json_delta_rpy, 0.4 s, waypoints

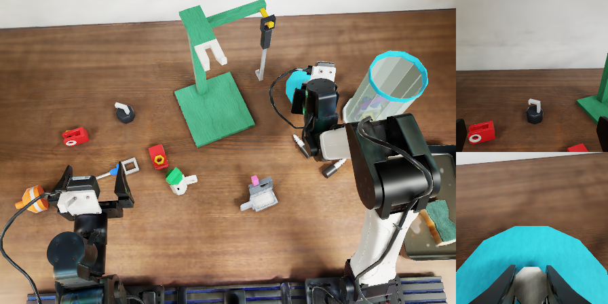R 497 -217 58, 87 -12 -47, -14 -99 0, 22. L 242 258 203, 100 4 -6, 4 -100 -2, 94. Camera -1 5 890, 36 0 -93, -4 -100 -1

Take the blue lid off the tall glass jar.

{"right": {"position": {"x": -11.9, "y": -1.4, "z": -26.5}, "rotation": {"roll": -0.3, "pitch": 2.2, "yaw": -0.5}, "grip": 0.00}, "left": {"position": {"x": 0.0, "y": 0.0, "z": 0.1}}}
